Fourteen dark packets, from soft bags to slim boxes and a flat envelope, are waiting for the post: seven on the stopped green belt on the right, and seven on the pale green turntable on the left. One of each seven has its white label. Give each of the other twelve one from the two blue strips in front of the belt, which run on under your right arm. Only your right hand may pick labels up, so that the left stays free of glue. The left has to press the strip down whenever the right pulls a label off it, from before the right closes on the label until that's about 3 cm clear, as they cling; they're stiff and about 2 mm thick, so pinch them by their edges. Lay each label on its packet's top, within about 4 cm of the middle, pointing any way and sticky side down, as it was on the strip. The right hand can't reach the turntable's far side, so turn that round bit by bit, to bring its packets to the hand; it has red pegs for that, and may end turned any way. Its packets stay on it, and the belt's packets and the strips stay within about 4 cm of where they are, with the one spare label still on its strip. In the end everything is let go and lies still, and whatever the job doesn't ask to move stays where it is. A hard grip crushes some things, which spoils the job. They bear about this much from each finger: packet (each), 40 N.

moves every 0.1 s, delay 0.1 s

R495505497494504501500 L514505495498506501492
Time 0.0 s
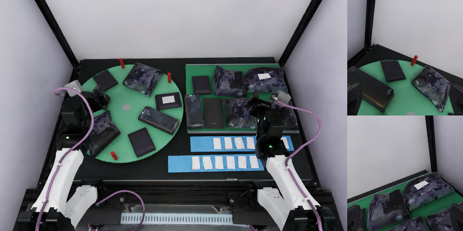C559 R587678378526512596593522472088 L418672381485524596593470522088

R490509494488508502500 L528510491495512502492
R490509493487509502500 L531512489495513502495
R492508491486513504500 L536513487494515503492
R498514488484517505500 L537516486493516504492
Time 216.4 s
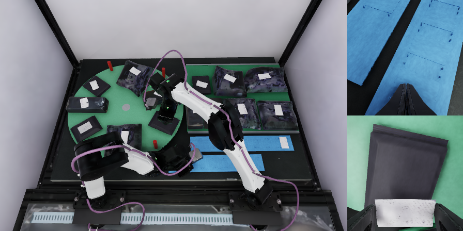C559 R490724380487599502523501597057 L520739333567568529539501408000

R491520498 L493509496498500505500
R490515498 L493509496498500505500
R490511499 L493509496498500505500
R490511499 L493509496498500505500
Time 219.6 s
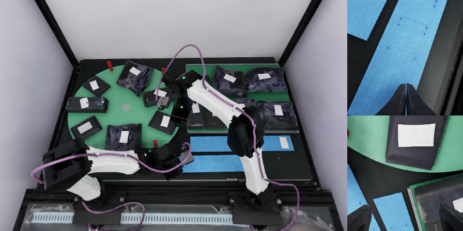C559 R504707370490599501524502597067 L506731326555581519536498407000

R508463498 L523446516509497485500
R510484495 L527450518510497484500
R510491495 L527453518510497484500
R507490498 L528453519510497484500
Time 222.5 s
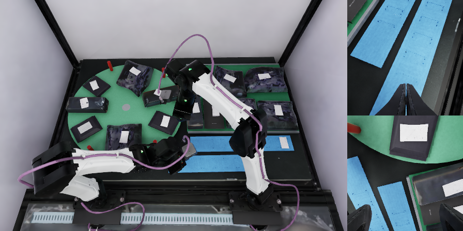C559 R507696370488599502523501597067 L511718329564572527538500408000

R500502500
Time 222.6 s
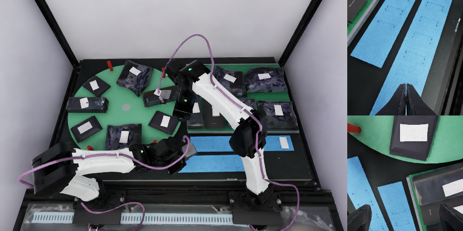C559 R507696370488599502523501597067 L511718329564572527538500408000

done
